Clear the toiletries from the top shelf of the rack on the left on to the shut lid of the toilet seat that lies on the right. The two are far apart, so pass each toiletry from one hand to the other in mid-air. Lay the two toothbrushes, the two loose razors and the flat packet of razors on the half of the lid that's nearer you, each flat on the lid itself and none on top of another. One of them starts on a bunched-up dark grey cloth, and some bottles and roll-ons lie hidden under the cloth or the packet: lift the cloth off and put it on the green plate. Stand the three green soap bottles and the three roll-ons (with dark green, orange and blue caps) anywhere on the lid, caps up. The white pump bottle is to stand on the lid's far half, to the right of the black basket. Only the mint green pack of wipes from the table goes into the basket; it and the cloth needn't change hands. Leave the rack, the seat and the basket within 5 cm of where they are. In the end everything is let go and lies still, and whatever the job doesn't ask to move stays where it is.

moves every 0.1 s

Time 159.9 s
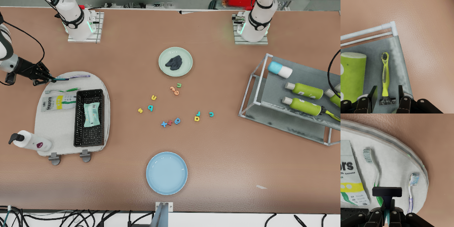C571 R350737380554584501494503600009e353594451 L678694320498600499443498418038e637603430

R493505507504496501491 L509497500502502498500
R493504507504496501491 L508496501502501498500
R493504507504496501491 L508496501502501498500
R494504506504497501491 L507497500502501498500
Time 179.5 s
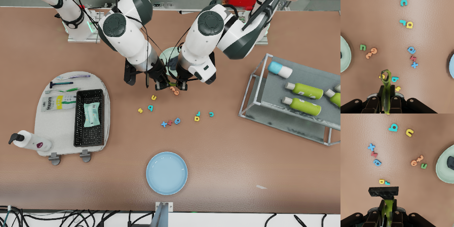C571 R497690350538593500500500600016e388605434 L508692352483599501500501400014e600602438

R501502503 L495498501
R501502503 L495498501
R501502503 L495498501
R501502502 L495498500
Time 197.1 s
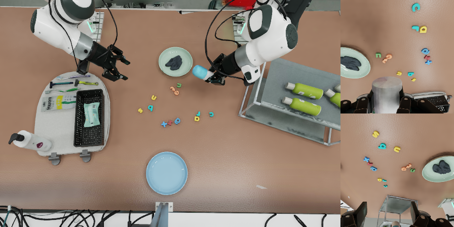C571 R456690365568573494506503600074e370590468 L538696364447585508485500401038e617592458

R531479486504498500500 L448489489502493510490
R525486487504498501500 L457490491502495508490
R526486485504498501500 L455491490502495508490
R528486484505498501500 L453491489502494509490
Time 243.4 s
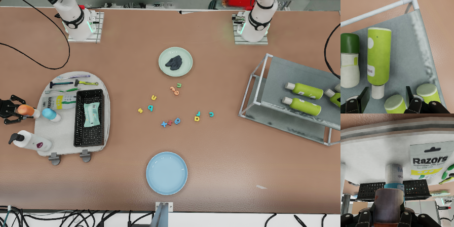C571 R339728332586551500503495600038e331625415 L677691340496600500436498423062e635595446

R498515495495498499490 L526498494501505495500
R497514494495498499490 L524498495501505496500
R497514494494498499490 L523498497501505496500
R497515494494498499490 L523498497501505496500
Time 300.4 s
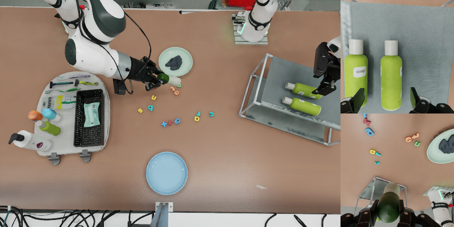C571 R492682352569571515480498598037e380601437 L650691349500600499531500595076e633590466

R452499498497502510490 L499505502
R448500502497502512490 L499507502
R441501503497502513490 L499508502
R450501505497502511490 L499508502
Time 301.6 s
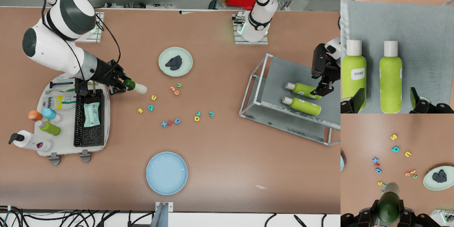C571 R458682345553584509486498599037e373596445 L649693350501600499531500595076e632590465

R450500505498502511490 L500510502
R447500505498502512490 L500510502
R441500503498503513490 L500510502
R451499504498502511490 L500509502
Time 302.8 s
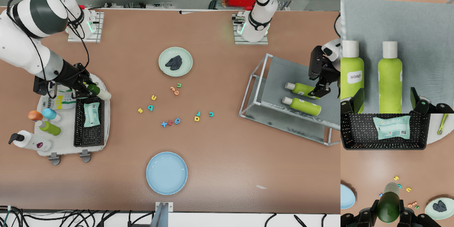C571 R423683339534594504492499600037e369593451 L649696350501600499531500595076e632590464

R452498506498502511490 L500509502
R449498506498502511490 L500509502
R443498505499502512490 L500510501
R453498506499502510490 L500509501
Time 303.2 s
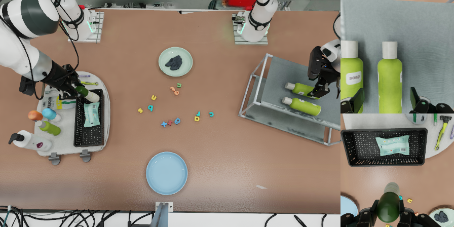C571 R411683338528596503494498600037e367593452 L649697350501600499532500595076e632590464

R451497505499502511490 L500510501
R450497504498502512490 L500510502
R444496504498502513490 L500510502
R455495505499502510490 L500509502
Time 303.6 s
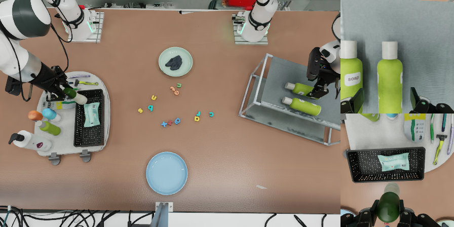C571 R399683336520598502497499600037e366593452 L649698350501600499532500595076e632591464

R453495505499502510490 L500509502
R451495504499502511490 L500510502
R445495502499502512490 L500510502
R456494503499501510490 L500510502
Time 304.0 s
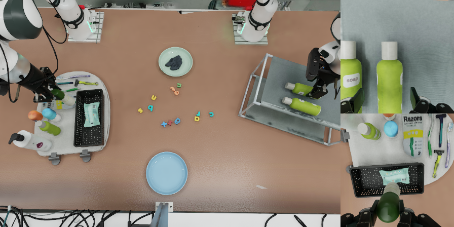C571 R388684335513599502499499600037e365593452 L649700350501600499532500595076e632591463

R455496502499501510490 L500510501
R452499501499501511490 L501510501
R448502500499501512490 L501510501
R458517501500501510490 L500511502
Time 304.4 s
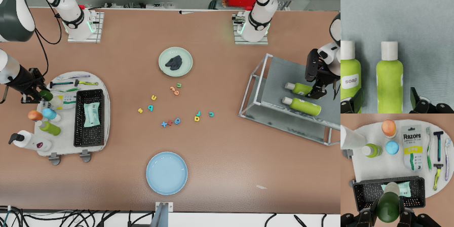C571 R376684334507600501501499600037e364593452 L649701350502600499532500595076e631591463

R471531502500501508490 L500511502
R482545502500500506490 L500511502
R488538501499499505490 L500509502
R490540502499499505490 L500509502
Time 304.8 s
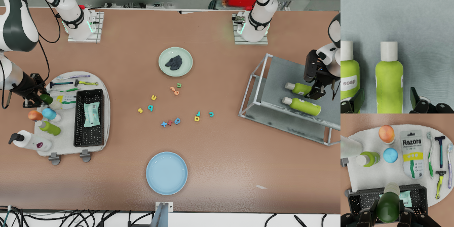C571 R373695334505600502503498600037e363594449 L649702350502600500532500595076e631591462

R490540502498499505490 L500509502
R491544502498499505490 L500510502
R491534503498499505490 L500509502
R492536503499499504490 L500510502
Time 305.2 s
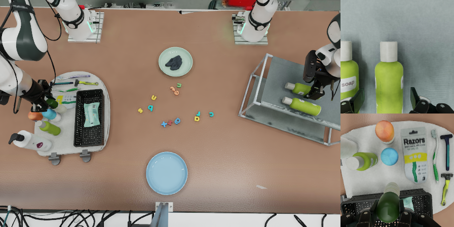C571 R372706334504600502503498600037e363595445 L649703350502600500532500595076e631591462

R492538502498498504490 L501510501
R493541501498498504490 L501510501
R493535502498498504490 L500510501
R493531503499498504490 L500509502500500503500
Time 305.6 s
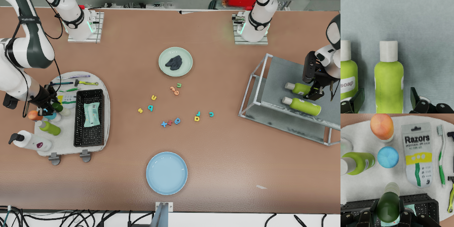C571 R372717334504600502504498600037e363597441 L649704350502600500532500595076e631591461

R493526502498498504490 L500509502500500503500
R493522502498498504490 L499508502500500503500
R493520502498498505490 L499508502500500503500
R493517503498498505490 L499508502500500503500
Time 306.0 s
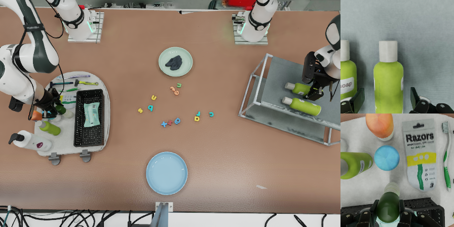C571 R372724334504600502504498600037e363599438 L649705350503600500532499595076e631591461

R493514503498498504490 L499508501500500503500
R494512503498498504490 L499507501500500503500
R494510503498498504490 L499507501500500503500
R494510503499498504490 L499507501500500504500
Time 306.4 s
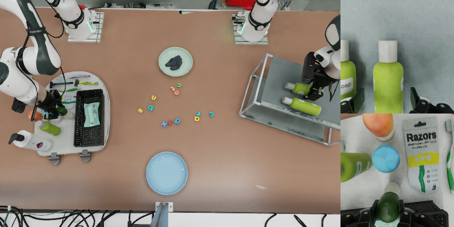C571 R372728334504600502504498600037e363599436 L649705350503600500532499595076e631591460

R494510503499498504490 L499507501500500504500
R494508502498498504490 L499506501500500503500
R494505502498498504490 L500504501
R494503502498498504490 L499502501
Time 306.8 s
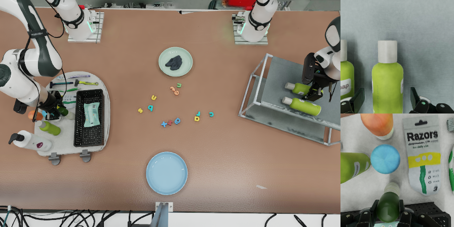C571 R372730334504600502504498600037e363600435 L649707350500600500531500595076e631591460

R494501503498498504490
R494500503498498504490
R494500503498498504490
R495500504499498504519 L500499500499500500460
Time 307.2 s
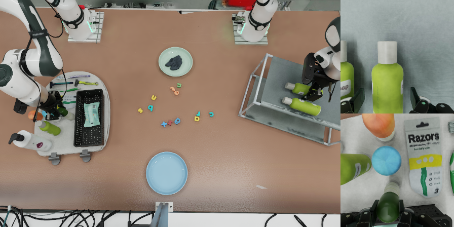C571 R371730334502600501503499600037e363600435 L649707350500600500531500595076e631591460

R496499504499499502519 L500499500499500500460
R497498503499499501519 L500499501500500500460
R498496503500500501512 L500499502500500500460
R498496503 L499499501500500500460
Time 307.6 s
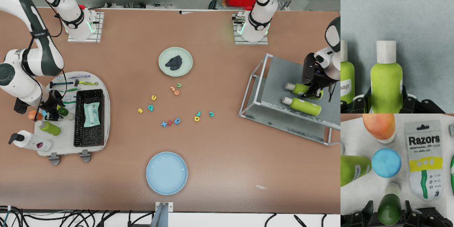C571 R370731334500600500502500600056e363600435 L649707350500600500531500595047e631591460

R499496503 L499499501500500500460
R500497503 L499499501500500500460
R500499503
R500500502
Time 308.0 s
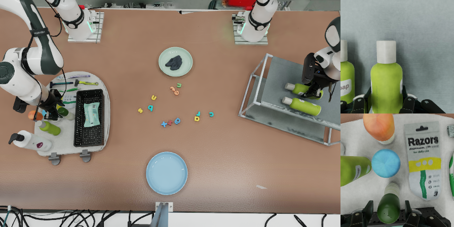C571 R370730334500600500502500600055e363599436 L649707350500600500531500595047e631591460

hold
hold
hold
hold
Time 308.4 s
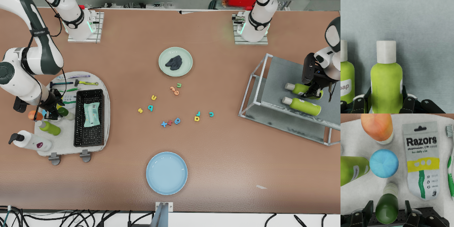C571 R370730335500600501502499600055e363599436 L649707350500600500532500595047e631591460

hold
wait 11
R501488500 L499482500
R501474500 L497466500500499501490
R506463501499500498500 L484459501501499503490
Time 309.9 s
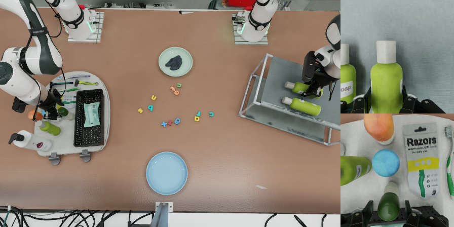C571 R370727334500600502502498600055e363599437 L648704351499600500532501595047e631591462

R511456503 L473457501502498504490
R516455506499500496500 L464463500502497505490
R526460509499500494500 L457471499502496506490
R535467510499500492500 L452478498503496507490
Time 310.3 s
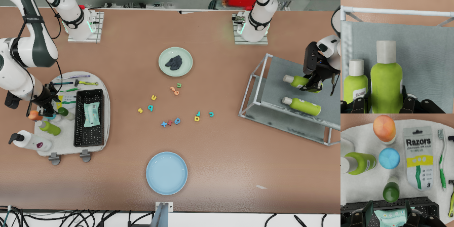C571 R373715334500600501501499600055e364596442 L638693352494600501530501595047e632590467

R541472511499501490500 L450481497503496508490
R533482509500501491500 L463487496503496506490
R534485510500501490500 L463487496503496506490
R536486510500501489500 L460487497503496506490
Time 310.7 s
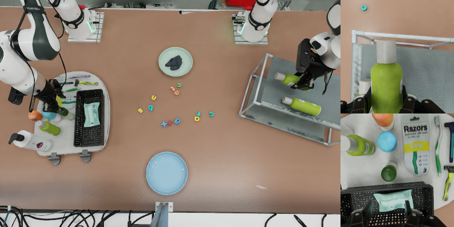C571 R382710336506600501501499600055e365595446 L627690353488599503528501596047e632590468

R542484511500501488500 L453486497503496508490
R534486510500500490500 L462488496502497506490
R535485510499500490500 L460490497502497506490
R536484510499500490500 L457491498503496507490
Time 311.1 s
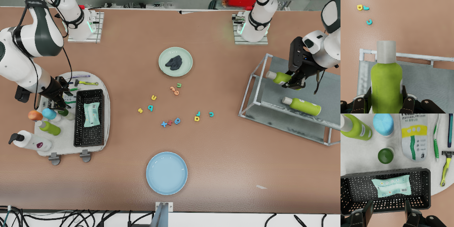C571 R391707338512599501502499600055e366594448 L616688353483598504526501597047e631590468

R541482511499500489500 L450491499503495508490
R533486510499500490500 L461492498503496506490
R534484511499500490500 L460494497503496506490
R535483511499500489500 L457496497503496507490
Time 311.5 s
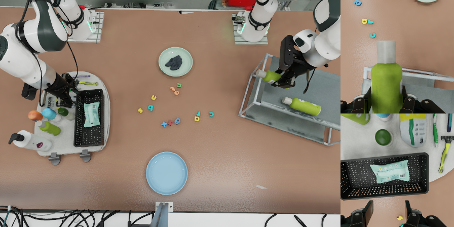C571 R400703339518598501502499600055e367594450 L605686354477597505523501597047e630590468

R540482512499500488500 L451498497503496508490
R532485511499500490500 L461499496502497506490
R532484511499500490500 L459502495502497506490
R534483511499500490500 L457504494502496507490
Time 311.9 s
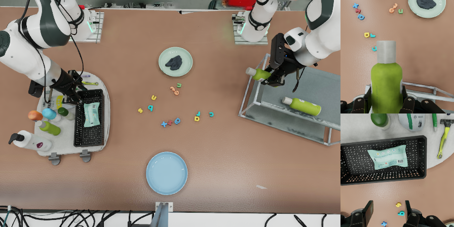C571 R409700341524597501502499600055e368593451 L593685355470595506521501598047e629590468

R539481512499500489500 L450506493502495508490
R531484511499500490500 L461507491502496506490
R532482511499500490500 L459510490502496505490
R533481510499500489500 L456511490502495506490
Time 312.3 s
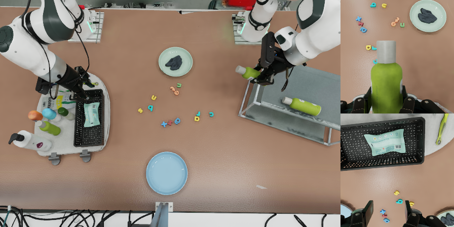C571 R418696343530595501501499600055e368593453 L582685356464593507519501598047e628590467

R538479511499500489500 L450511489502495507490
R530483509499500490500 L460510489501495505490
R531481509499500490500 L459511490501495505490
R533480508499501489500 L456511490502495506490
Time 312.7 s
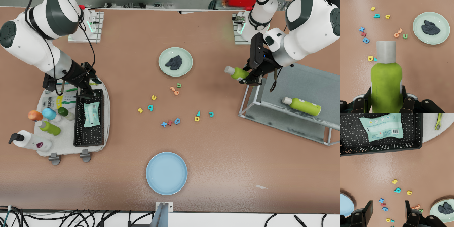C571 R426692345536593501501499600055e369592455 L571686357459591506517501599047e626590465

R538478509499501488500 L449511491502495507490
R530481507499500490500 L460510490502496505490
R531481507499500490500 L458511490501496505490
R533480506499501490500 L455510489502495506490
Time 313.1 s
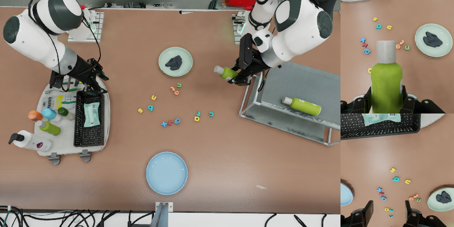C571 R435688347542591501501499600055e370592456 L560687357454588506515501599047e624590463

R538477507499501489500 L449510489502494508490
R531481505499501490500 L459510489502495506490
R532480505499501490500 L457511489501495505490
R533479505499502489500 L455510488501495506490
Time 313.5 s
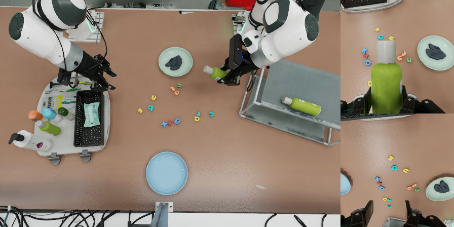C571 R444684349548588502500498600055e370592457 L549688358448585506512501599047e621591462

R537477505499502488500 L448509489501495507490
R529481504499502490500 L458509488502496505490
R530481503498502491500 L456510488502496505490
R532480503498503490500 L453509486502495506490
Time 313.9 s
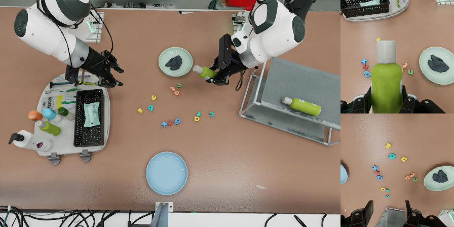C571 R452680352553585502499498600055e371592457 L538689359443582505510500600047e619591460

R538477504498503489500 L446509486501494507490
R530481503498503490500 L456509486501496506490
R530480502498503490500 L454511487501496506490
R531479502499503490500 L452511487501496506490
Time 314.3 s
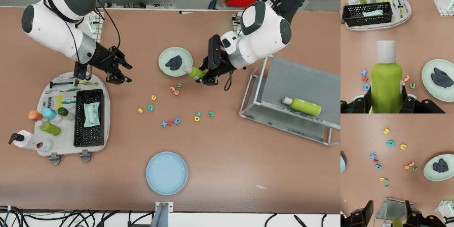C571 R462676354558581502499499600055e372592458 L526689359438578504507500600047e615592457

R536477503499503489500 L446510486501495507490
R528481501499503490500 L456510487500496505490
R531482501499503490500 L454511487500497506490
R531484500499503490500 L454511487500496506490
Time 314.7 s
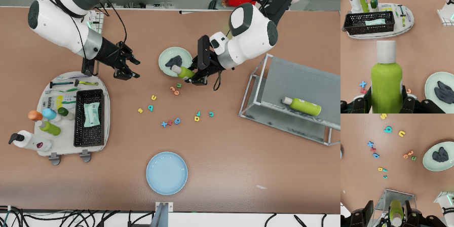C571 R470671356563578502499499600055e373592458 L515690360434575503504500600047e611593454

R533484499499503490500 L452511486500496507490
R531486498499503491500 L456511487500497506490
R528493496499503492500 L468511486500498504490
R525500493500503493500 L479511485
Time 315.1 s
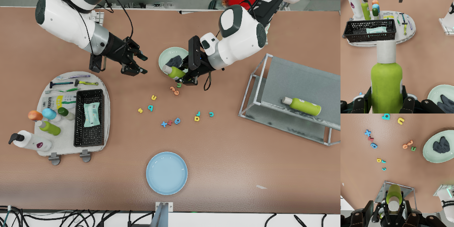C571 R477668358566575501498500600055e373592459 L506690360430572502502499600047e608594452

R523505492500503494500 L487509484
R521507490500503494500 L489508485
R520506490500503494500 L490507486
R518504490500503494500 L490508487
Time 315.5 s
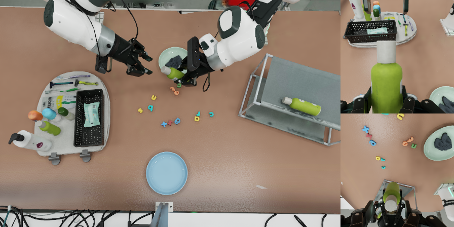C571 R481671359567574501499499600055e375593457 L505691359430571502501499600047e607595451

R517503490500503494500 L491508488
R516502490500503494500 L493508491
R516502490500503495500 L496505495
R513501490500503495500 L498501498
